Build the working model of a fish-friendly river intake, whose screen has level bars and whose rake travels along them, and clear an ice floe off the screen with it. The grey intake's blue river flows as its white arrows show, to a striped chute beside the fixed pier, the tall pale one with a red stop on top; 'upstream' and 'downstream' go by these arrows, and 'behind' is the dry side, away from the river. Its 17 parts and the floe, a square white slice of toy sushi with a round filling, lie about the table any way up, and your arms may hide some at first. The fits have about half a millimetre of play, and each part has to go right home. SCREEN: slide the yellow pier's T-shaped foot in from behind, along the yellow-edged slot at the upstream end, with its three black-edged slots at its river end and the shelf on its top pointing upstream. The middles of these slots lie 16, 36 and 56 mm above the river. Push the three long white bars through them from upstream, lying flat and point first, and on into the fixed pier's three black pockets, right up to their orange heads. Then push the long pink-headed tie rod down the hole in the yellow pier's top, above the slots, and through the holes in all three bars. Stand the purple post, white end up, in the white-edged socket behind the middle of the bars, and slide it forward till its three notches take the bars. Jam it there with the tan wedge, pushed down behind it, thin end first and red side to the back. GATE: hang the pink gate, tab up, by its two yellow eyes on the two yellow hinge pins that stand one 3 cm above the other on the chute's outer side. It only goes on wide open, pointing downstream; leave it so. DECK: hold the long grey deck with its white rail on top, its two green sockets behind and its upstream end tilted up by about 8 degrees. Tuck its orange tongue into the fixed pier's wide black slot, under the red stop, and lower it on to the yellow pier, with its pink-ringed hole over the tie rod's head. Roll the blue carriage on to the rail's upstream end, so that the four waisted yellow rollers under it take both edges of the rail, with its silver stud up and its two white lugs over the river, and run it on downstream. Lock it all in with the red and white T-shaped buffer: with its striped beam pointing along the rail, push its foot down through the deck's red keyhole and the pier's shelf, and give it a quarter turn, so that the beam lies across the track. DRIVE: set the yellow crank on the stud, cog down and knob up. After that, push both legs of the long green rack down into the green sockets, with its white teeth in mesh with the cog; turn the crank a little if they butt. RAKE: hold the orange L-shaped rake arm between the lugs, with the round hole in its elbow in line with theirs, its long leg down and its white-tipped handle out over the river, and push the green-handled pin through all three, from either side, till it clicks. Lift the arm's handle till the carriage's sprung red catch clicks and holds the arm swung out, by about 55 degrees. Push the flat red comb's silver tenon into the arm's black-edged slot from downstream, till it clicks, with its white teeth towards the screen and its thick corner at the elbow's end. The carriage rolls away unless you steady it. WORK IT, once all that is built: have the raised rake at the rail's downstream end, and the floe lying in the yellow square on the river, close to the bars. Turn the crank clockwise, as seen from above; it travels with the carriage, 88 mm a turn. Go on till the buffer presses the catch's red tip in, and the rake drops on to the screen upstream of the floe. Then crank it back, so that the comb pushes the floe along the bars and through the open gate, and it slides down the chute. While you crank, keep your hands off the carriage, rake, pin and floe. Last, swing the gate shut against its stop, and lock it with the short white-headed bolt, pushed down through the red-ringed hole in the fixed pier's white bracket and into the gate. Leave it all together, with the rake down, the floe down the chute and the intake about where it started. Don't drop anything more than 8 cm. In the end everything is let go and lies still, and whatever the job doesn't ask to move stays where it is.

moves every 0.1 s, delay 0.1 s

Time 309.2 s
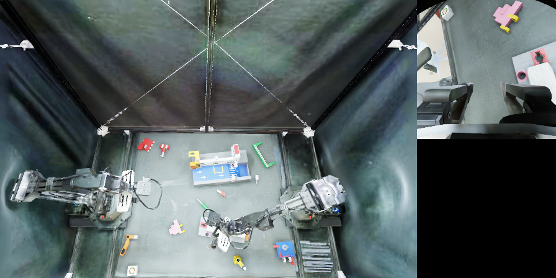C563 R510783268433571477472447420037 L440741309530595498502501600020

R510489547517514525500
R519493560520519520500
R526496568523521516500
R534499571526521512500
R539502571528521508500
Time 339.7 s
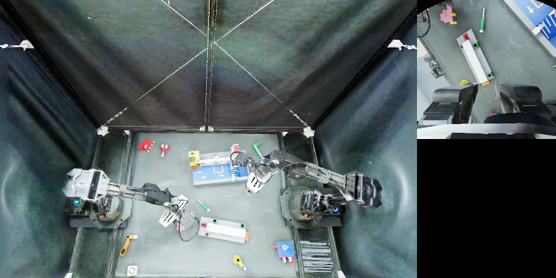C563 R547736314474593474440464429023 L475792294516596476558510581018

R453488548476530499500 L527474514493463497490
R455489553476530500500 L527474515492463497490
R460492559476528501500 L527473515491463496490
R463494563476528502500 L526472516491463496490
R467501556479525503500 L526471517490464496490
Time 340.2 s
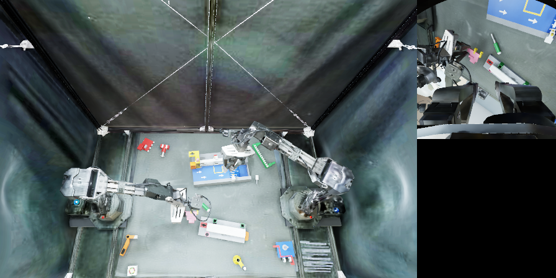C563 R525733335461581456416450481023 L484786300528594479504521598018

R469506548481521503500 L526471517490464496490
R475510522489512504500 L526470518489464496490
R480512500496505504500 L525469517488465495490
R489504492500501503500 L524468519488465495490
R495500491 L524468519488465495490
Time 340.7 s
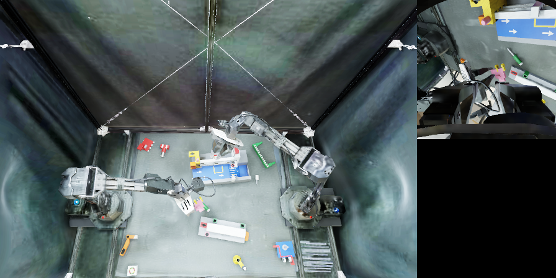C563 R513739349449571452415448512023 L491778307538591482452536580018

R500496494 L523467520487465494490
R502494498 L522466521487466494490
R502494498 L522465522486466493490
R502494498 L521465522485466494490
R503494497 L520464523485466493490
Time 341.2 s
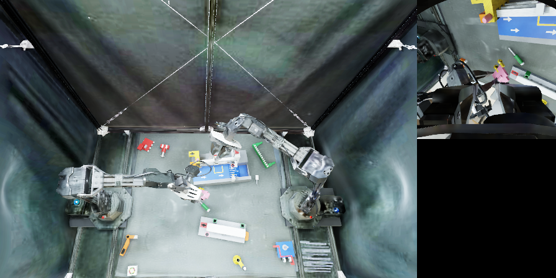C563 R512740348449571451415448512023 L498769314549586487420550533018

R503495498 L519464524485467493490
R502494499 L519463524484467492490
R501495499 L518462524484468492490
R501497500 L516461525483468492490
R501498500 L515461526483468492490
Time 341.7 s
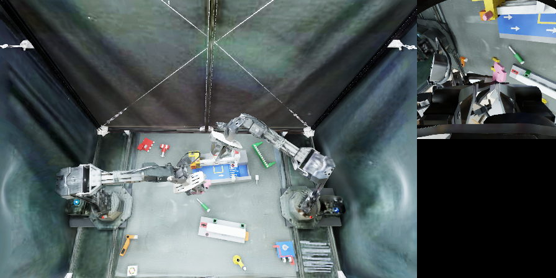C563 R512739347449571451416447511023 L503760322557582493420554475018

L514460526482468491490
L513460526482469491490
L511462525483472491490
L509464524485475491490
L507468520489481492490
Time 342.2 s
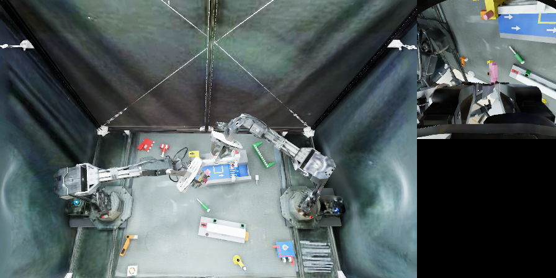C563 R512739347449571451416447511023 L506751330564577500447544427018

L506472516492485493490
L504478511497491494490
L503482508500496495490
L502485506501499496490
L502486506501499496490
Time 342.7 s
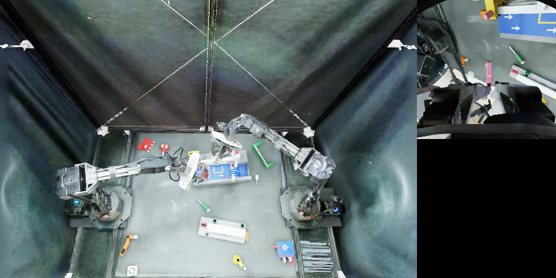C563 R512739347449571451416447511023 L507747334567574503462538416018

L502485506501499496490
L502486506502499497490
L502488505501499497490
L501493502
L500496501
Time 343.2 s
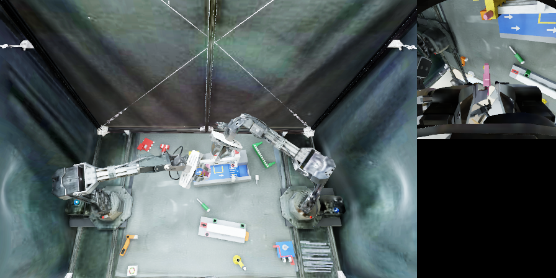C563 R512739347449571451416447511023 L507744335569572504463540416018

hold
hold
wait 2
R497503499
R494505497499499501500
R492506496
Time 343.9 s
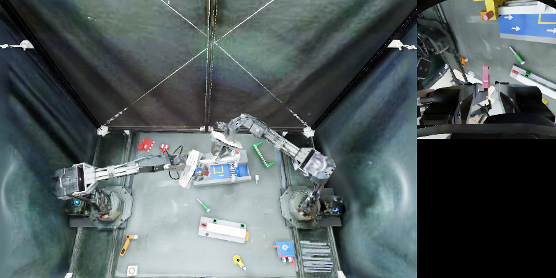C563 R512739347448571452416447511023 L507743335569572504464540416018

R491509495498498501500
R490513492
R490513490
R491513490
R493511493
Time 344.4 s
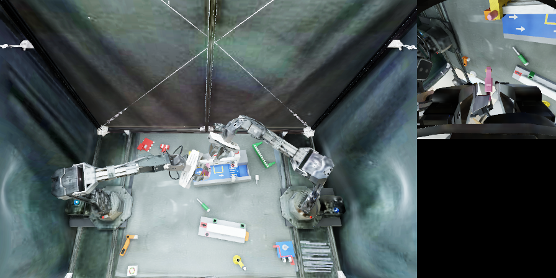C563 R509741346447569451417445511023 L507743335569572504464540416018

R494510493
R494511493
R493511491
R492512491
R494510493
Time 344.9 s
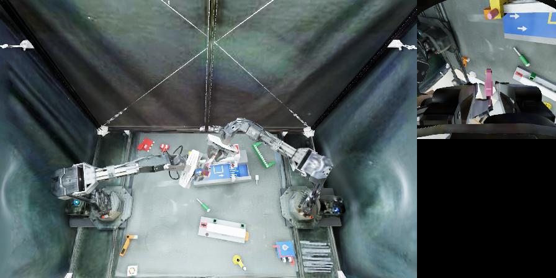C563 R508743345447569451417445511023 L507743335569572504464540416018

R496507494
R497506495
R497506496
R497506496
R497506496
R498504496
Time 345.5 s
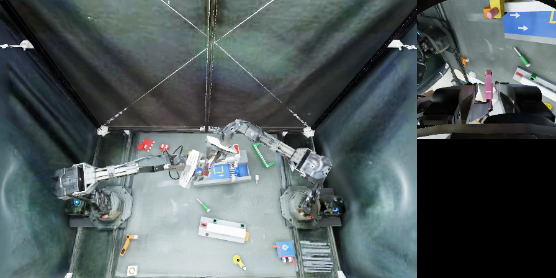C563 R507745344448569450417445511023 L507743335569572504464540416018

R499502497
R500501499
hold
hold
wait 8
R500500500500500500477
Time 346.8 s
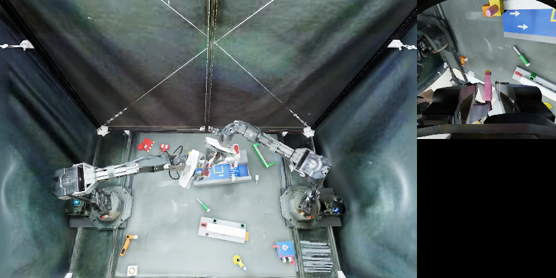C563 R507745343448569450417446510023 L507743335569572504464540416018

R500500500500500500477
R500499500500500500489
R499499500500500500494
R499499500500500500494
R499499500500500500494
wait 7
L501500500501500500514
L501500500501500500509
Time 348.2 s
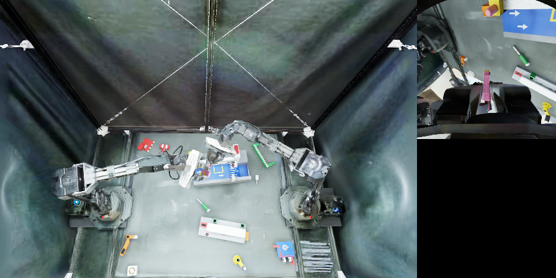C563 R507746343449569449417446510007 L507743335569572504464540416019

L500500500500500500507
L500501498
hold
hold
L492493498
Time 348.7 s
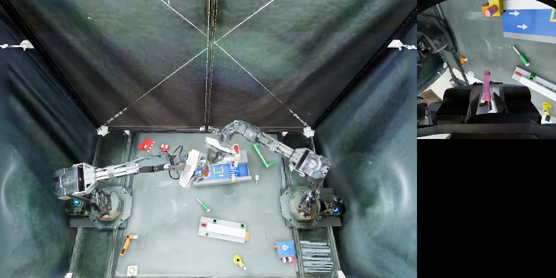C563 R507746343449569449416446511007 L507743335570572505464540416027

L484485498
L478483493505506502500
L475487490509511503500
L471496483516520506500
L468503477521527508500
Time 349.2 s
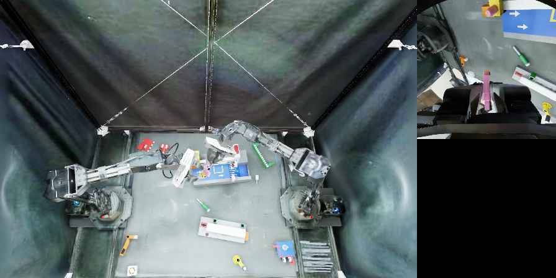C563 R507746343449569449417446511007 L501737333569572503456546423027

L467506474522530508500
L466507474522531508500
L465509477522531508500
L464509478522532508500
R512501506496506499494 L463510480522532508500
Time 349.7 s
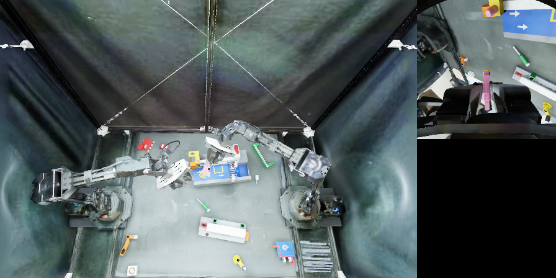C563 R507746343449569449417446511007 L488735323562578498425559470027

R523501511492512497494 L462510481522532508500
R542503519487523496494 L462511484521532508500
R556504526483530495494 L461511485521533508500
R562508523480534495494 L461512488520533508500
R563511516479535496494 L462512489520534508500
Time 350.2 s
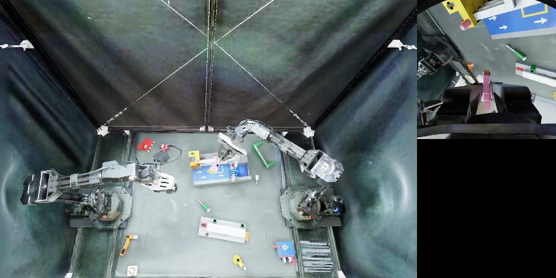C563 R519747349439564453421455540007 L473735316554584496420553530027

R560516507479534496494 L461512491520534508500
R559520503478534497494 L461512492519534508500
R556527498478534498494 L461512494518534508500
R554532495477534498494 L462513496518534509500
R548537491478532499494 L462513498518534509500
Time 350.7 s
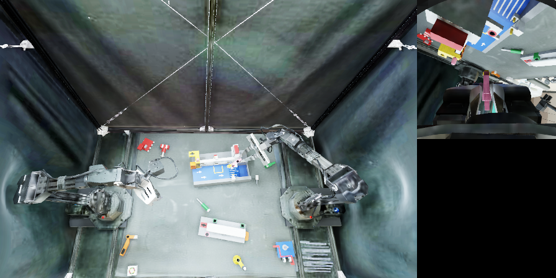C563 R544753353422556471452477585007 L458737311544590495447530579027

R544541488479530499494 L462514498517534509500
R533542488483524500494 L464513500516532508500
R524541489486519500494 L467513501514530508500
R514541492491511500494 L476511501511523507500
R508542494494505499494 L482511502508517507500
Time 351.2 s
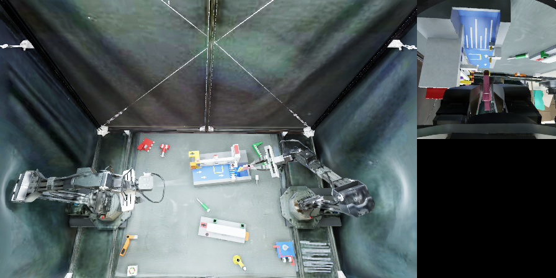C563 R558768350415551490486497599007 L443739309535594497492506599027

R501539493495502498494 L490510501504509506500
R496533492495502498494 L495508501502504504500
R490522490495501499494 L498508500501501504500
R486514489495500499494 L499508500501501504500
R491509490496500499494 L500508500500500504500
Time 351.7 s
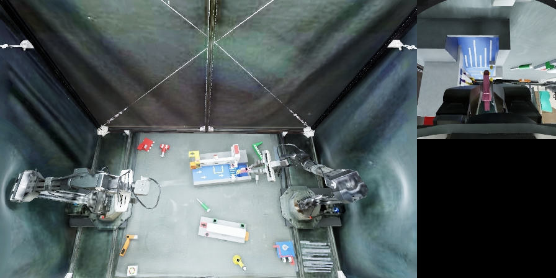C563 R556779350415552492490499599007 L440739309533594498503501600027

R497507492497500499494 L500508500500500503500
R501506495497500499494 L500506501
R503507494497500499494 L500504500
R502506494497500499494 L501502500
R502506494497500499494
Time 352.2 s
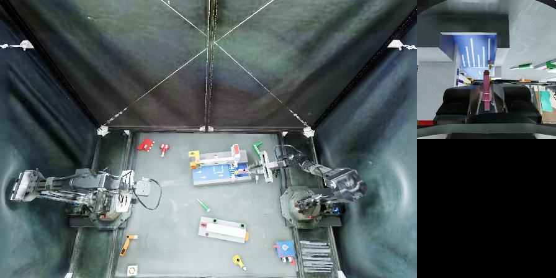C563 R554779349415552492490499600007 L440741309530595498503501600027

R502506494497500499494
R502505495
R501503497
R500501498
hold
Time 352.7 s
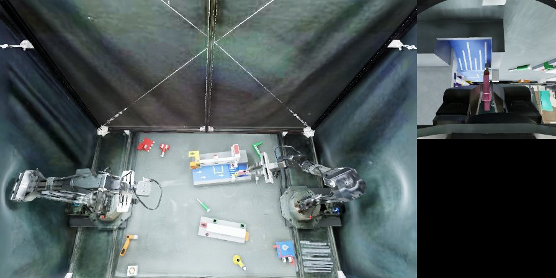C563 R555781348415553491490502600007 L440741309530595498503501600027

hold
R500497501500500501494
R501494502500499502494
R500495502
R498497503
R496498504500502500494
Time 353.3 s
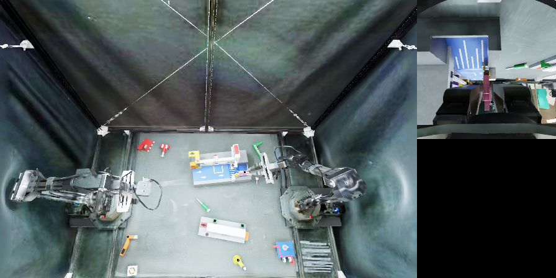C563 R554780347415551489488502599007 L440741309530595498503501600027

R494499505
R493499503
R493498503
R493497503
R493498502
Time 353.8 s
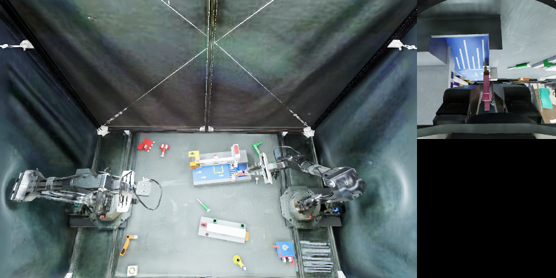C563 R553780347415552490490503599007 L440741309530595498503501600027

R493499501
R495499501
R496498502
R498498502
R498498502
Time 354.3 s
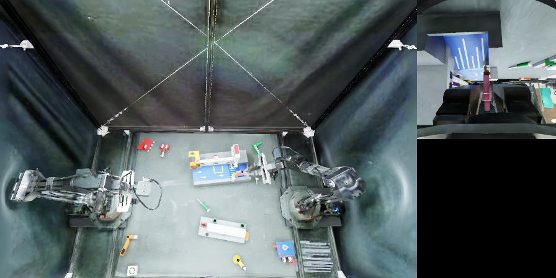C563 R551780347415551490491504600007 L440741309530595498503501600027

R498498503
R498498503
R498498502
R499499502
hold
R499499502
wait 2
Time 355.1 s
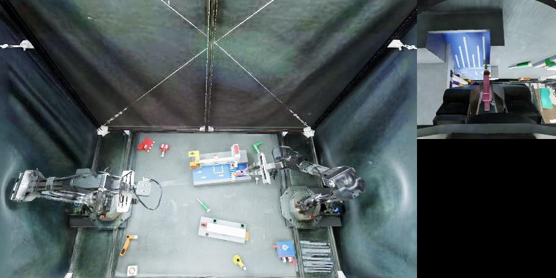C563 R551780347415551490490503599007 L440741309530595498503501600027

hold
R500501501501499500494
R500504502
R501506500
R501506498499500499494
R502507497
R502507496
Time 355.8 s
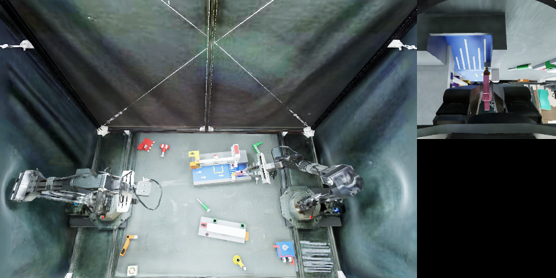C563 R551781348415552490489502599007 L440741309530595498503501600027

R502508496
R503509497
R503509497
R503509496
R502509496
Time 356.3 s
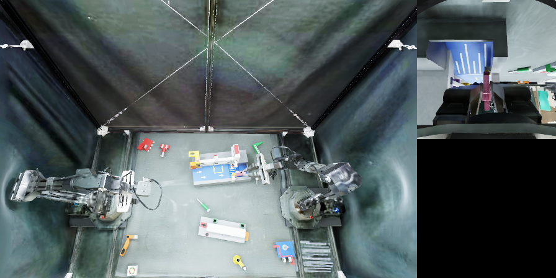C563 R551784348415552490489501599007 L440741309530595498503501600027

R500500500500500500494
R500500500
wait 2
R500501499500500500514
R500501499500500500510
R500501499500500500508
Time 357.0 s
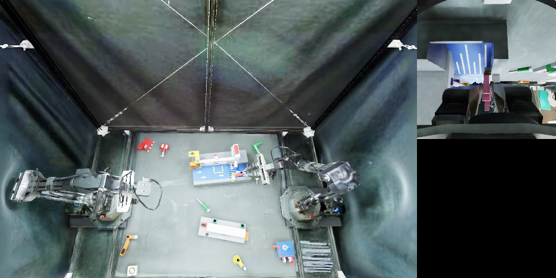C563 R551784348415551490489501599012 L440741309530595498503501600027

hold
hold
hold
R511495500 L512498498500501500505
R520489501 L525496497500501500505
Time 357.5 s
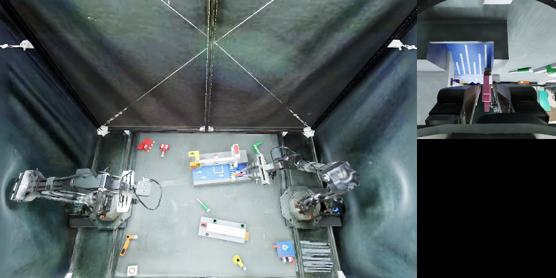C563 R551784348415552490488500599016 L440741309530595498503501600028

R520479503 L547496493500502500513
R516475503 L562497489500504500511
R506475492504493500500 L570502486500504500517
R498476484509486499500 L573505483500504500512
R493479477513479499500 L572512481500504500514
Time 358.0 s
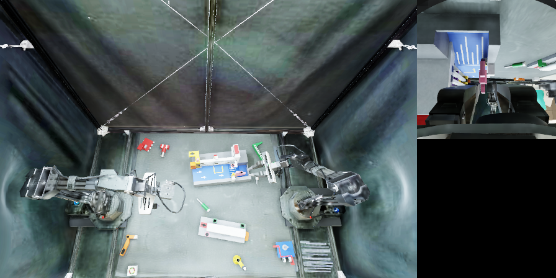C563 R556776346416552487484499599016 L462742306527596498506501600048

R491482471516474499500 L571515480500504499508
R492484465519470499500 L568521479500504498500
R494485463521467499500 L566524478500504498500
R497486463522466500500 L563529475500504498500
R500487465522465500500 L560532475500504498500
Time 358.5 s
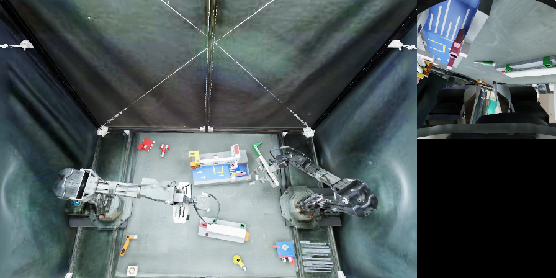C563 R554770331427559467445477580016 L492754299525597497512500599058

R503488467523466501500 L556537474500503498500
R505489469523466501500 L554538474499503498500
R508489472523465502500 L549541473499503498500
R509489475523465502500 L546542473499504498500
R510489478523466503500 L538537474499503497500
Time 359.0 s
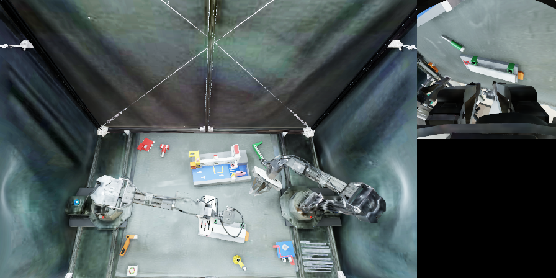C563 R558767316448572454415457530016 L515776290524597496516500599058

R511489480523466503500 L532531476499503497500
R511488484524466504500 L523519481499502497500
R512488486524466504500 L517509484499502497500
R512485490523467505500 L511497489499501497500
R512484493523467505500 L507490492499500496500
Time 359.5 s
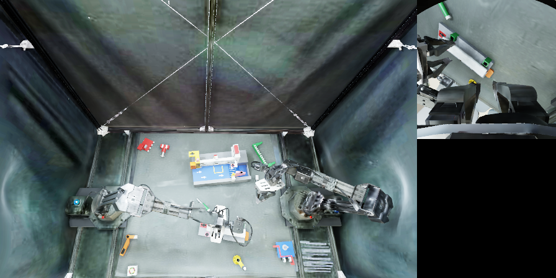C563 R565764307469585458417454468016 L525792285523597495519500598058

R511482496523467506500 L504486493499500496500
R510481497524467506500 L504485493499501497500
R509479500524467507500 L502485493
R509477502525468508500 L502486493
R508473505525469508500 L502487494499500497500
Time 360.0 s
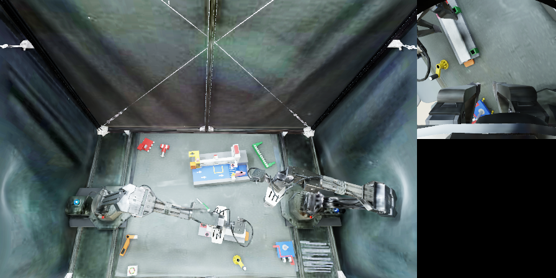C563 R572758305479595476450468419016 L526792284523597495519500598058

R506471506525469509500 L502487496500500497500
R504471507522473509500 L503489498
R502472508520477508500 L502492500
R500477507515484506500 L501496500
R499481505511488505500 L501497500
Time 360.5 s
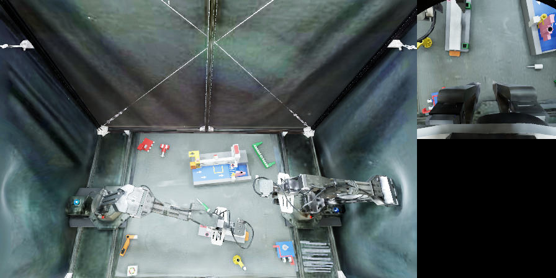C563 R576748307475597498492495400016 L526789282525597495520500598058

R497488504506494504500
R497492503503498503500
R496494502
R496495501
R496495501
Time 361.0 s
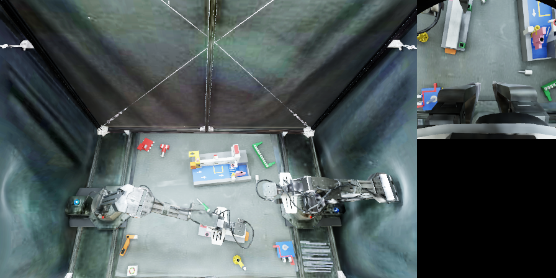C563 R576746309473596502500502400016 L526789282526597495519500598058

R496495500
R496496501
R497498500
hold
hold
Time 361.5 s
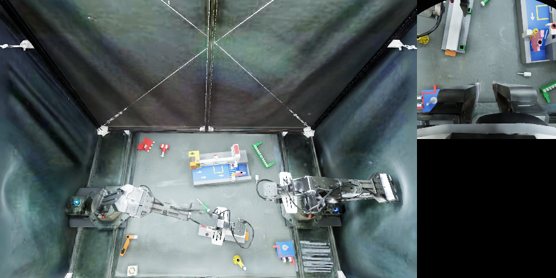C563 R575744309471596503500503400016 L526789282526597495519500598058

hold
L500504501
L501507500
L502510500
L502511500
L501515500
L501516500
L501517501
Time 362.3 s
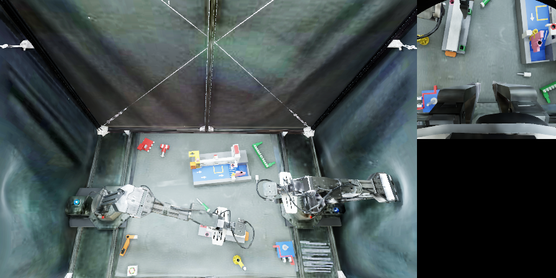C563 R575744309470595503500503400016 L528790282527596495519500598058

L501517500
L502518501500501502500
L502518500
L501518500
L501516501
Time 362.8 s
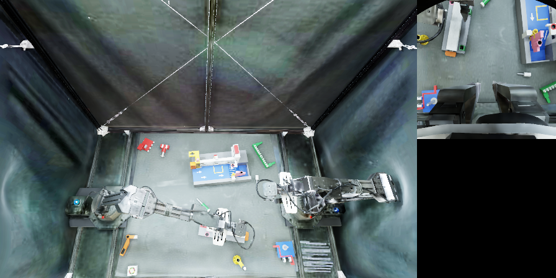C563 R575744309471596503500503400016 L528793282527596494520500598058

L500517501
L499518500
L499518501
L498518502
L497519502
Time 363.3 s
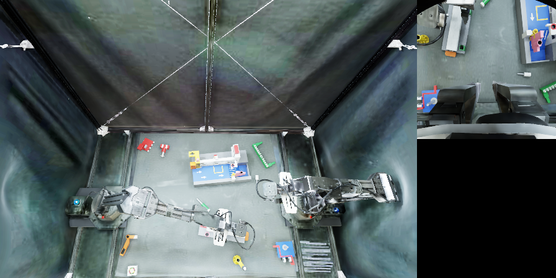C563 R575744309471596503500503400016 L529795282527596494520500598058

L496520502
L496522502
L495521502
L494519503500500503500
L494516503
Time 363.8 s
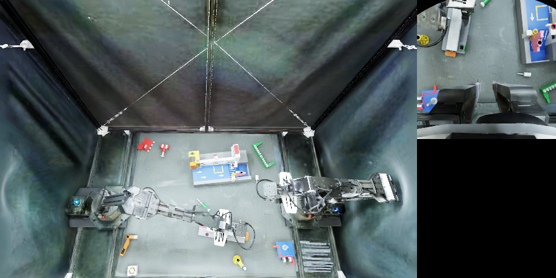C563 R575744309471596503500503400016 L530798281528596494520500598058

L494514503500500503500
L494513503501500503500
L495513504501500503500
L496511503
L500500500500500500500
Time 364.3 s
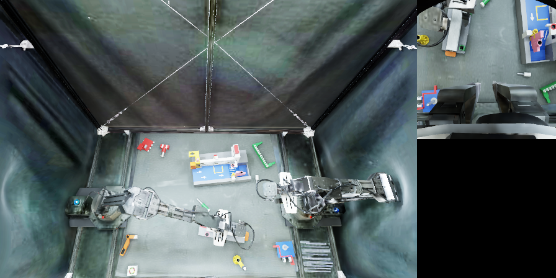C563 R575744309471596503500503400016 L529799281527596494520501598058

L500500500
L500499500
L499498500
L499497500
L499498500
L498498501
L497497502501500502500
L496497502
L498497502
L500497501
L500497501
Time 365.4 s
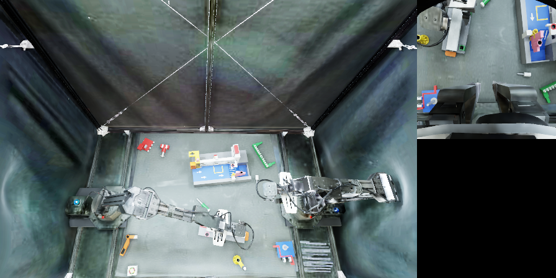C563 R575744309471596503500503400016 L528799282525597494520500598058

L500497500
L501497501
L501497500
L501497500
L501498500
L501498500
L502497500
L502497500
L502497500
L501498500
L501497500
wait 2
